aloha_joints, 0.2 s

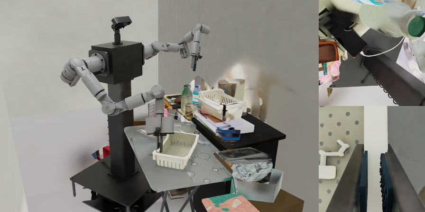R joints -43 91 57 -72 -7 109 101, 540 -297 51, 28 -41 -87, -95 -26 -18, 7. L joints -126 -14 97 -104 74 -104 136, 307 498 328, 13 -41 -90, 28 -86 43, 94. Camera 1381 -1537 856, -53 78 -34, 83 56 0
[-2.191, -0.237, 1.696, -1.817, 1.283, -1.821, 2.371, 1.00, -0.755, 1.595, 0.994, -1.252, -0.128, 1.902, 1.754, 0.07]

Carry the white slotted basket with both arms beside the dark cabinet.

[-1.964, -0.012, 1.455, -1.832, 1.109, -1.703, 2.421, 1.00, -0.755, 1.595, 0.994, -1.252, -0.128, 1.902, 1.754, 0.04]
